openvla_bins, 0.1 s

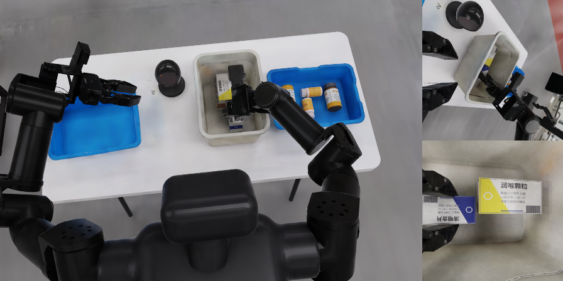R 87 -94 1354, -1 9 100, 99 -10 2, 43. L -228 -137 1123, 81 5 58, 39 69 -60, 39. Camera 1296, -2 -35 -94

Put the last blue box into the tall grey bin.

128 129 129 127 128 129 139 128 128 128 128 128 128 97
